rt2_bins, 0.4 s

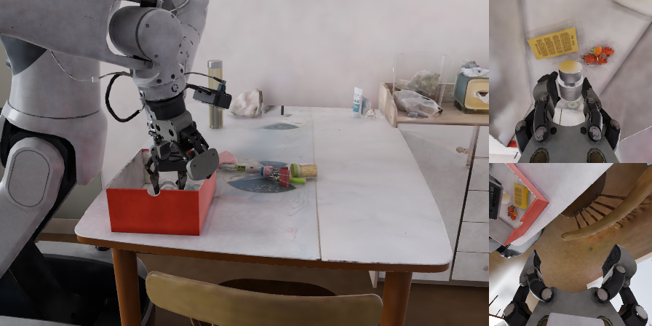R 373 -366 203, 17 20 -97, 76 -64 0, 119. L 265 -120 44, 5 -15 -99, -96 -29 0, 41. Camera 562 -1132 512, -11 93 -36, 99 11 0

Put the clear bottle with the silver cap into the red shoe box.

0 128 128 128 128 128 128 0 128 127 120 128 128 128 255
